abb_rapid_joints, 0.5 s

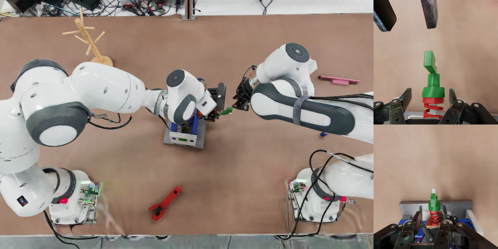R joints 10 -21 36 -151 34 143 120, 307 -176 222, 6 27 -96, -99 16 -2, 32. L joints -50 32 -16 -113 -31 173 70, 321 -117 107, 5 -52 -85, -98 14 -14, 67. Camera -86 22 1039, 34 0 -94, -1 -100 0
T_ROB_R: MoveAbsJ [10.0,-21.4,36.5,-150.6,34.4,143.1,119.8], vmax, fine, tool0;
T_ROB_R: g_MoveTo 31.9;
T_ROB_L: MoveAbsJ [-49.6,32.2,-16.0,-113.3,-30.9,172.8,69.5], vmax, fine, tool0;
T_ROB_L: g_MoveTo 67.1;

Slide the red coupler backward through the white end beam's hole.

T_ROB_R: MoveAbsJ [11.3,-27.1,34.9,-151.5,35.1,137.8,119.3], vmax, fine, tool0;
T_ROB_R: g_MoveTo 32.2;
T_ROB_L: MoveAbsJ [-44.5,7.6,-12.6,-125.6,-32.2,154.4,55.8], vmax, fine, tool0;
T_ROB_L: g_MoveTo 66.9;
